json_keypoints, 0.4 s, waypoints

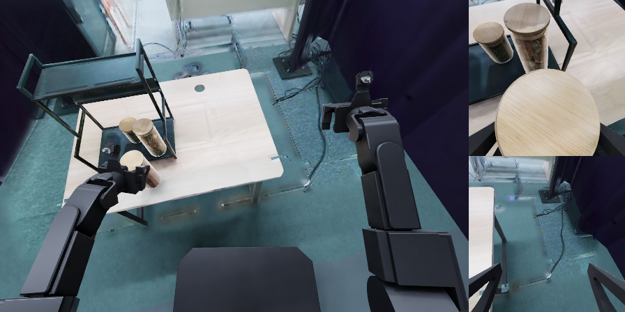R 601 -272 268, 83 -11 -55, -3 -99 15, 99. L 487 329 153, 75 -13 -65, -16 -99 1, 65. Base. Camera 218 25 715, 47 2 -88, -1 -100 -2
{"right": {"points": [501.4, -258.5, 333.4, 602.9, -213.1, 258.6, 598.7, -330.9, 276.5]}, "left": {"points": [397.2, 344.4, 231.2, 480.3, 286.4, 154.0, 494.2, 370.7, 153.0]}, "base": [0.0, 0.0, 0.000]}

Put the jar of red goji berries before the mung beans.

{"right": {"points": [501.4, -258.4, 333.4, 602.9, -213.1, 258.6, 598.7, -330.9, 276.6]}, "left": {"points": [481.8, 434.7, 245.8, 567.1, 391.0, 170.4, 577.4, 434.1, 170.0]}, "base": [0.0, 0.1, 0.000]}
